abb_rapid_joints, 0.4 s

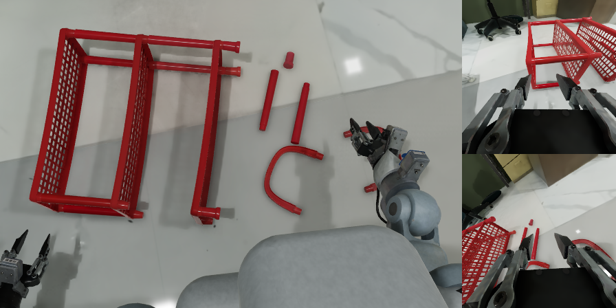R joints -91 84 42 109 30 -28 -4, 421 -275 209, 83 9 -55, -15 -91 -37, 45. L joints 115 -60 -65 -82 -32 -18 47, 238 506 209, 85 -25 -46, -29 -96 -2, 51. Camera 69 80 1432, 25 -3 -97, -11 -99 0
T_ROB_R: MoveAbsJ [-91.3,84.3,41.7,109.5,30.3,-27.7,-4.4], vmax, fine, tool0;
T_ROB_R: g_MoveTo 45.3;
T_ROB_L: MoveAbsJ [114.8,-60.4,-64.7,-82.1,-32.0,-18.2,46.8], vmax, fine, tool0;
T_ROB_L: g_MoveTo 50.6;

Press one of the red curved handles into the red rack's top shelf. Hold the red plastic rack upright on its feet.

T_ROB_R: MoveAbsJ [-86.4,91.3,26.8,107.2,33.7,-34.2,19.8], vmax, fine, tool0;
T_ROB_R: g_MoveTo 44.8;
T_ROB_L: MoveAbsJ [106.1,-61.8,-61.9,-68.3,-35.5,-27.9,52.3], vmax, fine, tool0;
T_ROB_L: g_MoveTo 50.4;
